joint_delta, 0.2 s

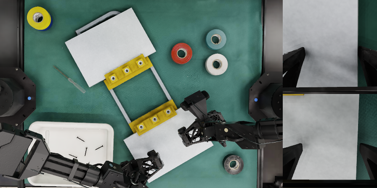R joints 16 2 46 7 30 73, -99 -177 31, -11 16 -98, 46 -87 -19, 70. L joints -28 36 -9 13 55 29, -211 -7 27, 9 -22 -97, -43 87 -23, 70. Camera 33 20 884, -2 -2 -100, 2 -100 2

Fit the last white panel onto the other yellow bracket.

R496490488497487501499 L523489513521497494500
